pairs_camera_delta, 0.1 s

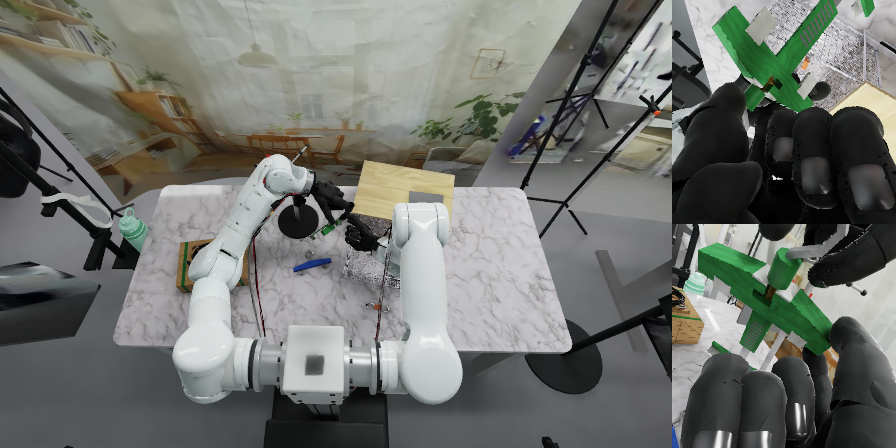R 35 -25 1201, -44 -90 -1, 50 -23 -84, 14, tips 7 -130 190, 20 -144 183, 11 -119 113, 15 -111 103, 21 -115 96. L 5 -13 1144, 19 92 35, 78 -36 52, 23, tips -26 140 199, -19 161 199, -11 118 119, -7 115 105, 2 117 92. Camera 1289, -1 -52 -85

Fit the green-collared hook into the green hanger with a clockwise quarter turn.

R: rotation rx=-0.1 ry=+0.1 rz=+0.0 grip=-14 thumb thumb_x=-1 thumb_y=+0 thumb_z=+0 index index_x=+0 index_y=+0 index_z=+0 little little_x=+0 little_y=+0 little_z=+0 | L: position x=-15 y=-26 z=-14 rotation rx=+2.8 ry=-0.6 rz=-2.7 grip=+3 thumb thumb_x=+1 thumb_y=+0 thumb_z=+0 index index_x=+0 index_y=-1 index_z=+0 middle middle_x=+0 middle_y=+0 middle_z=+0
